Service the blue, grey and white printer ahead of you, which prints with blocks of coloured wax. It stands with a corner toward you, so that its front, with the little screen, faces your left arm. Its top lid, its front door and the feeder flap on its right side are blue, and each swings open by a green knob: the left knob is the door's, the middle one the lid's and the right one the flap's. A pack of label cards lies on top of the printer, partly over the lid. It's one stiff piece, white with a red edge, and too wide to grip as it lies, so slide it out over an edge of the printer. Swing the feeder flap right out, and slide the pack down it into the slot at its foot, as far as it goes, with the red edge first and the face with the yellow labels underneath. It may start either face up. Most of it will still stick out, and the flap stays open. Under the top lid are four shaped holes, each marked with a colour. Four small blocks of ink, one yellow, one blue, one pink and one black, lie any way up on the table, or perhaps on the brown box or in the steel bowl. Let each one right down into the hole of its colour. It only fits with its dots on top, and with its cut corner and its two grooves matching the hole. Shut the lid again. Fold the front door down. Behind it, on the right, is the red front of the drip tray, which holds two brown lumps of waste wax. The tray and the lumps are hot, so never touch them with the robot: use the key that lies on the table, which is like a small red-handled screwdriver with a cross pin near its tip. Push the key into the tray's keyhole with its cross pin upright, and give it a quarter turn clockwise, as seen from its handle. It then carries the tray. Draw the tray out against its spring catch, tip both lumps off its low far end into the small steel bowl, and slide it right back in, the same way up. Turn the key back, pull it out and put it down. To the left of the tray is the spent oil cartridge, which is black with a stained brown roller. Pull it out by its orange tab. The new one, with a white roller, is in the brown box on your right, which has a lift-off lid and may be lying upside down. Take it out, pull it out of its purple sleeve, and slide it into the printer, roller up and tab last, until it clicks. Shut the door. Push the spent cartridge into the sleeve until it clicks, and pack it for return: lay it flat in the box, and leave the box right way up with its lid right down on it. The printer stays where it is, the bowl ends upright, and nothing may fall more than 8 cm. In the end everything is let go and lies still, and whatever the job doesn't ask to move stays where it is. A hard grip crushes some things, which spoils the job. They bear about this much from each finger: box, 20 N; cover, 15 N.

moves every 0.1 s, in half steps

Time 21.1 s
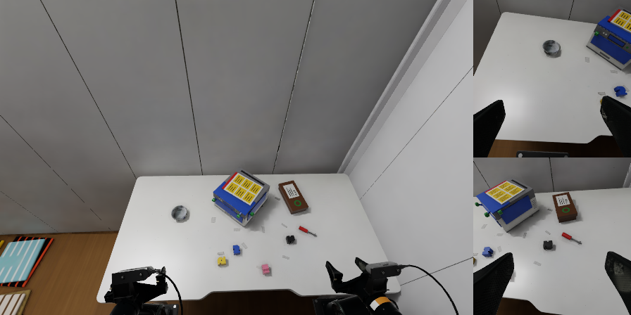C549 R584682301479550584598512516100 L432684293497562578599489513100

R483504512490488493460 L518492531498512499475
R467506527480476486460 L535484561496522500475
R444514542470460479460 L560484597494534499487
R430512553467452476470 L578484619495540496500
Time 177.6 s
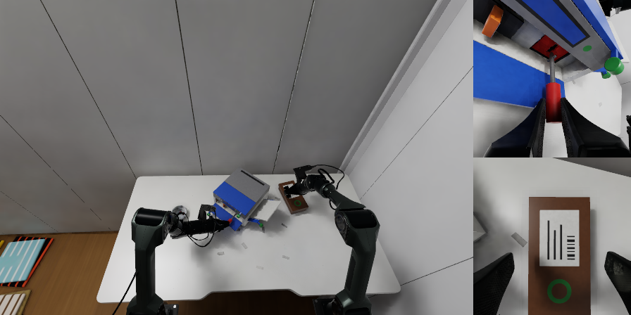C549 R573729397487591539595500530099 L492734356583545534556429457016

hold
hold
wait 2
L493498459512502517490
L485494415523502531490
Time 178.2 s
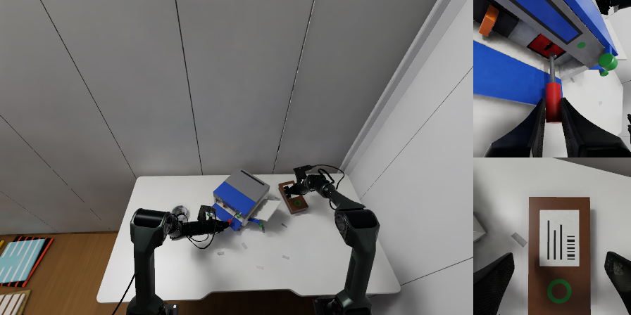C549 R573729397487591539595500530099 L491733353581546536558433454016

L496498412544522534490
L508504428559540530490
L522516459565552536490
L529522472565554540490
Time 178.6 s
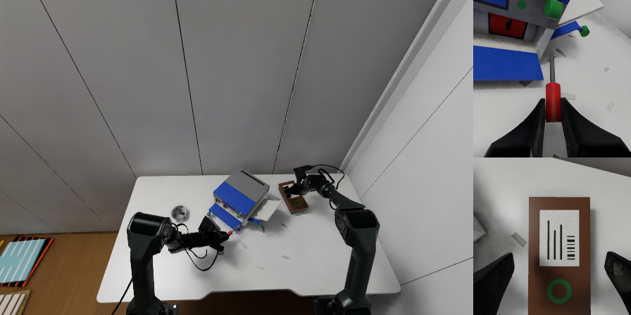C549 R573729397487591539595500530099 L493733341580550533555462425016

L536538486558552550490
L534550499556546560490
L521554508537528544490
L507554508517512524490
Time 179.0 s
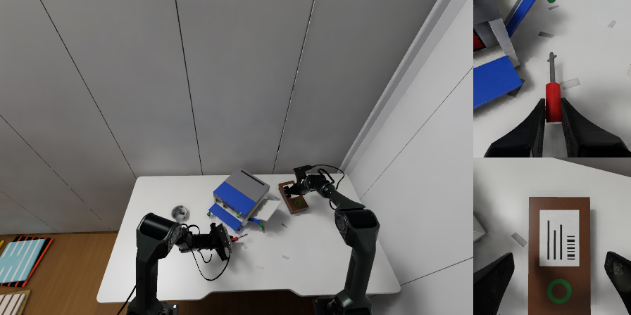C549 R573729397487591539595500530099 L498739339573561530539499408016

L499548506505502509490
L497542505
L500524504
L502512505
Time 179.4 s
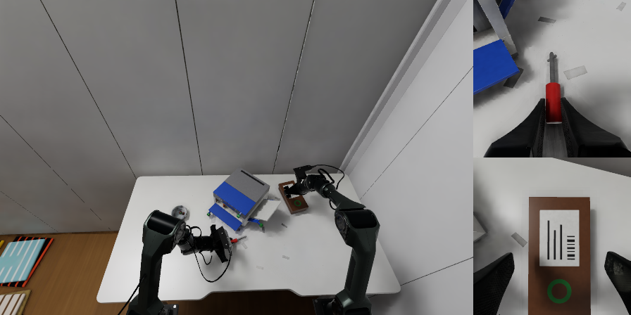C549 R573729397487591539595500530099 L497745339571563530539501408016

L502506505
L503506504
L503506504
L503506504
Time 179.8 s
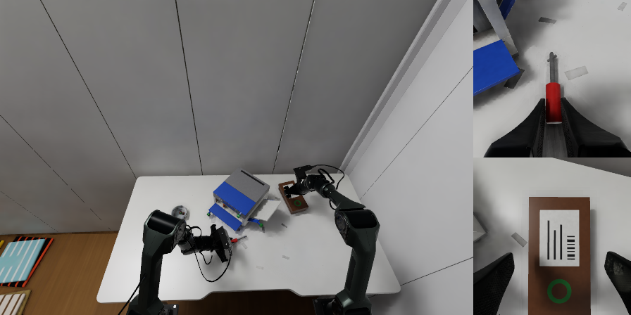C549 R573729397487591539595500530099 L498745340571563530539501408016

L501504503
hold
hold
hold
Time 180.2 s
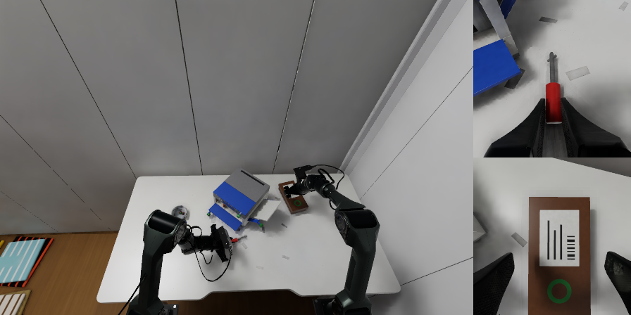C549 R573729397487591539595500530099 L498745340571563531539501408016

R500510500
R502522501
R504536502
R504548500500502500500
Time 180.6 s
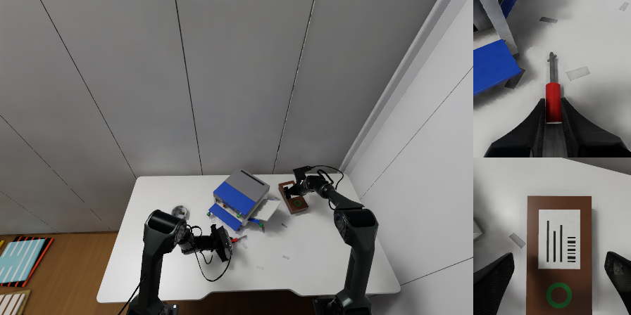C549 R573732398487591539595500531099 L498745340571563531539500408016

R505550498
R504546497
R503536499
R503526499
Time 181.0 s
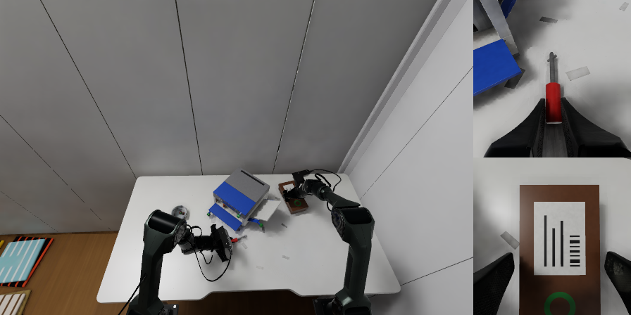C549 R574738398488591539595500530099 L498745340571563531539500408016

R501516498
R501510498
R501508498500502500495
R501506498500502500495
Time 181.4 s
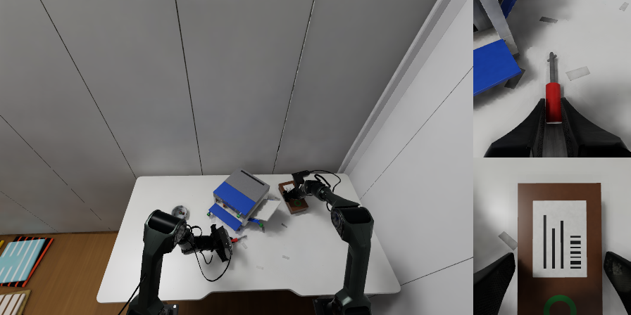C549 R574739398488591539595500530096 L498745340571563531539500408016

R502506496
R501506498
R502506496
R501504498
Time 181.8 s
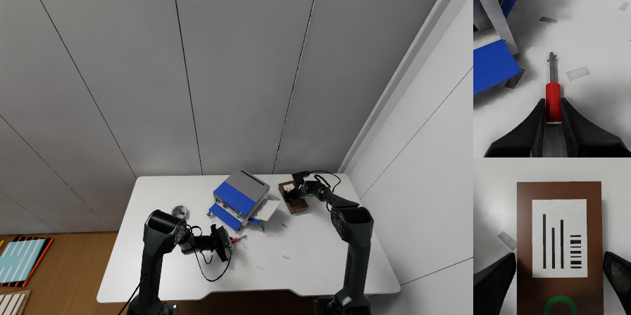C549 R574740398488591539596500529095 L498745340571563531539500408016

R501502498500500500495
R500500500500500500495
R500500500500500500495
R500500500500500500495
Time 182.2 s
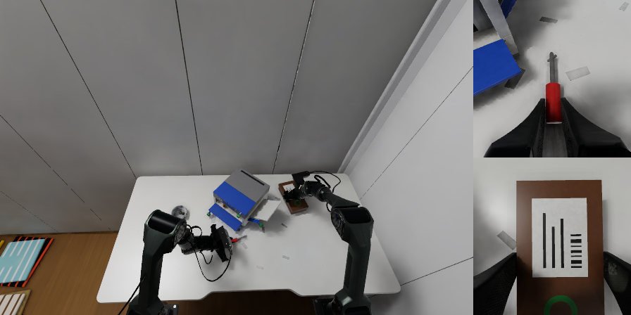C549 R574740398488591539596500529089 L498745340571563531539500408016

R500500500500500500495
R500500500500500500495
R500500500500500500495
R500500500500500500495
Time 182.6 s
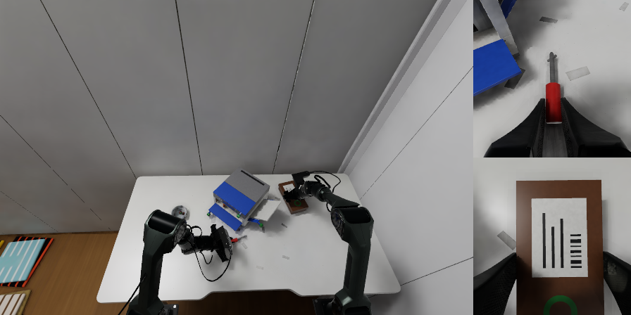C549 R574740398488591539596500529088 L498745340571563531539500408016

R500500500500500500508
hold
hold
hold
R500482500 L500500500500500500514
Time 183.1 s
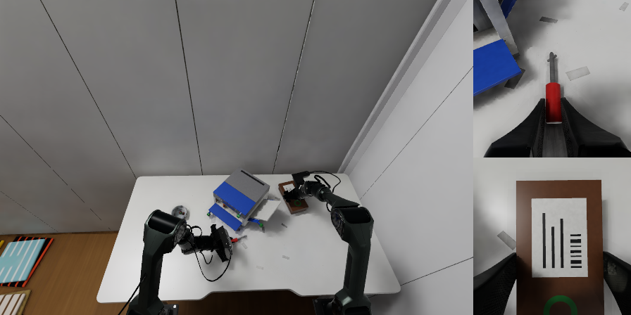C549 R574740398488591539596500529088 L498745340571563531539500408017

R500466500 L500502500500500500509
R498450499 L500500500500500500516
R500436500 L500500500500500500509
R551436496503514504500 L500476500500500500505
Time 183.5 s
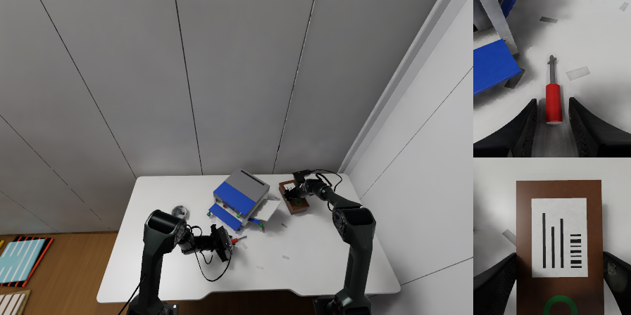C549 R574735397488591539596501528088 L498745340571563530539500408033

R601442488504530506500 L500450500
R641456483505544507500 L489424523499488497492
R654468479509550509500 L475412543499474493492
R642498473511552505500 L452434586503460490495
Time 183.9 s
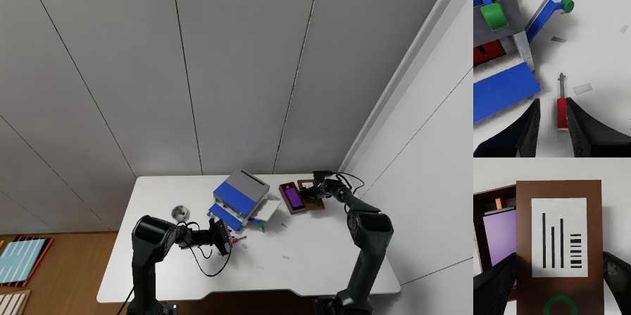C549 R597730393495590543600503505088 L496734345570561536546500411026

R632518470513554502500 L432458623506450487500
R610544446502554496500 L434484637508444488500
R592560424492548494500 L443500637508440488500
R555554446492530494500 L458510606506450492500
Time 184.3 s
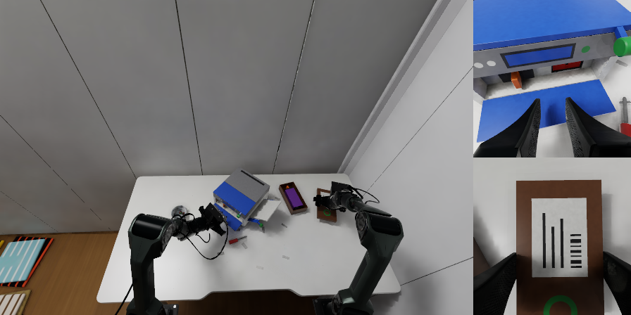C549 R614739383509591540597501475088 L486731366560555559570499429026

R526546477497514496500 L466512581504460495500
R508534502 L478508545503476499500
R502526505 L491504520503488499500
R500514504 L500500504
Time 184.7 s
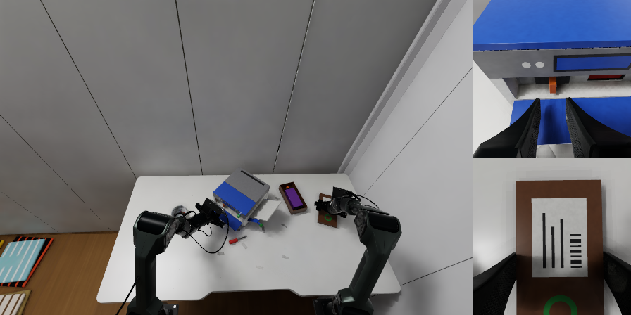C549 R617745381512591539596500471088 L482733374551554567580500439026

R501506503 L504498502
L504498500
L504498500
L504498502
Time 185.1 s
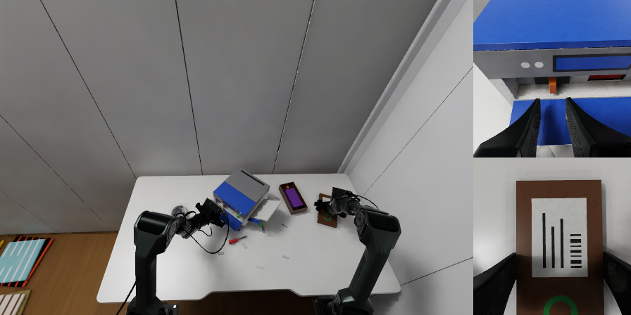C549 R617746381512591540596500471088 L482733374551553567580500439026

hold
hold
hold
R500500500500498500514
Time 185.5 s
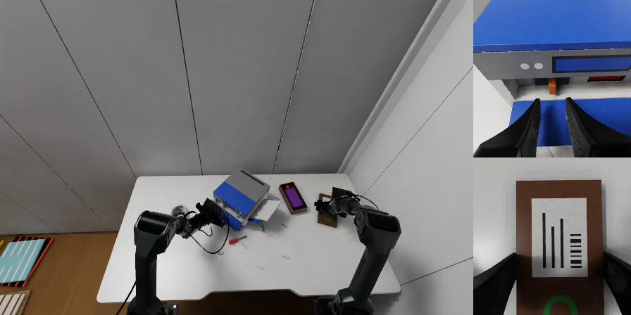C549 R617746381512591540596500472090 L483733374551553568580500440026

R500500500500500500512
R500500500500500500507
hold
R501470498
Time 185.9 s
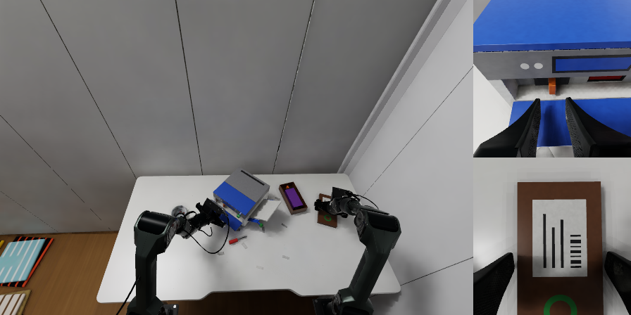C549 R617746381512591540596500472099 L483733374551553568580500440026

R501440498
R474426512500490500461
R449422529501478498461
R410436545504460497476
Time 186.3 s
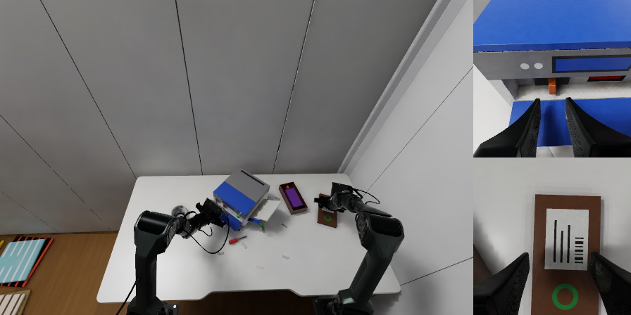C549 R612737384509591541598500479063 L483733374551553568580500440026

R382446552507448495495
R365466551506444496500
R359482550508444497500
R369498542504450500500
